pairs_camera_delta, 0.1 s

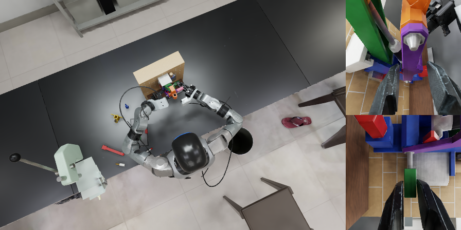R 29 -170 1096, -84 -52 14, -2 -23 -97, 14. L -39 -108 1036, 62 -57 53, 41 82 40, 30. Camera 1189, -1 -22 -98

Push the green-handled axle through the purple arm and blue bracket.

R: position x=-8 y=+5 z=-1 rotation rx=+0.6 ry=+0.0 rz=-0.7 grip=-6 | L: position x=+0 y=+0 z=+0 rotation rx=+0.1 ry=+0.0 rz=+0.0 grip=-1
